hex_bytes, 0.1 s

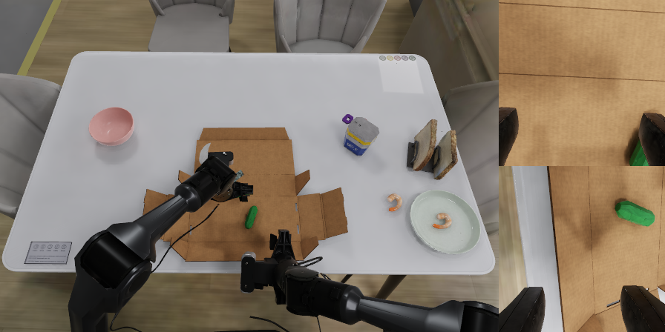R 64 807 211, -15 86 49, 4 -49 87, 50. L -63 827 375, -1 97 23, 100 0 1, 83. Camera 896, 1 87 49, 100 -1 0

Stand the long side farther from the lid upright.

800800800804808800666800800800800800800002
